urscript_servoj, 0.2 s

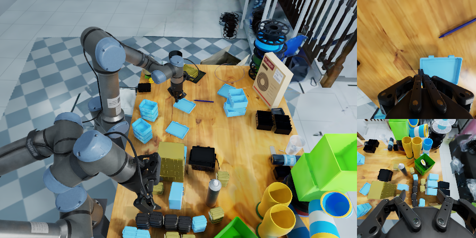R joints -72 -53 -112 -77 81 16, 369 -330 428, 48 -2 -88, -3 -100 1, 88. L joints -49 -98 -126 -45 91 -18, 421 447 58, 0 1 -100, 85 -53 0, 2. Camera 426 -635 1159, 0 64 -77, 100 0 0
servoj([-1.2641, -0.9264, -1.9631, -1.3433, 1.4098, 0.2710]) # right
rq_move(0) # right
servoj([-0.8607, -1.7191, -2.2027, -0.7871, 1.5801, -0.3175]) # left
rq_move(249) # left

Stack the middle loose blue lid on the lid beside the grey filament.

servoj([-0.8710, -1.8518, -1.9896, -0.8749, 1.5727, -0.2742]) # left
rq_move(254) # left
